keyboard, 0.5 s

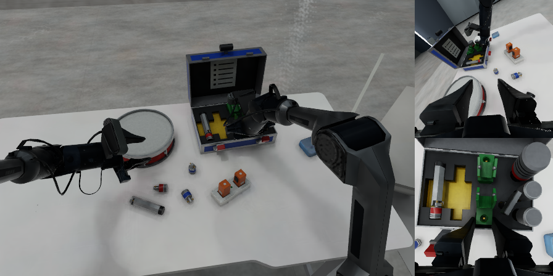R 126 666 593, -10 91 40, 97 1 23, 33. L -151 565 445, 72 46 52, 38 37 -85, 50. Camera 723, 1 76 65, 100 -2 0

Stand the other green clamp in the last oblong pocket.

R> d1 f2 s2 k1 z9
